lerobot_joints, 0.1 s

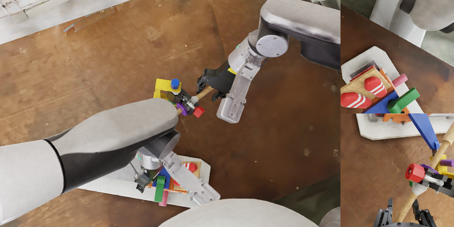R joints 102 68 -117 -103 12 -19 56, 382 -212 143, 3 43 -90, 68 66 34, 37. L joints -113 1 124 -101 -35 15 -63, 255 2 125, -17 12 -98, -40 90 18, 0. Camera 154 5 979, 25 -12 -96, -44 -90 0
{"right_j1.pos": 102.3, "right_j2.pos": 68.1, "right_j3.pos": -116.8, "right_j4.pos": -102.5, "right_j5.pos": 11.7, "right_j6.pos": -18.8, "right_j7.pos": 55.9, "right_grip.pos": 53, "left_j1.pos": -112.6, "left_j2.pos": 1.5, "left_j3.pos": 124.0, "left_j4.pos": -100.5, "left_j5.pos": -35.0, "left_j6.pos": 14.5, "left_j7.pos": -63.4, "left_grip.pos": 0}

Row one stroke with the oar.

{"right_j1.pos": 101.1, "right_j2.pos": 69.7, "right_j3.pos": -115.3, "right_j4.pos": -103.7, "right_j5.pos": 11.1, "right_j6.pos": -18.1, "right_j7.pos": 56.6, "right_grip.pos": 54, "left_j1.pos": -112.4, "left_j2.pos": 0.9, "left_j3.pos": 123.6, "left_j4.pos": -100.3, "left_j5.pos": -35.3, "left_j6.pos": 14.9, "left_j7.pos": -63.2, "left_grip.pos": 0}
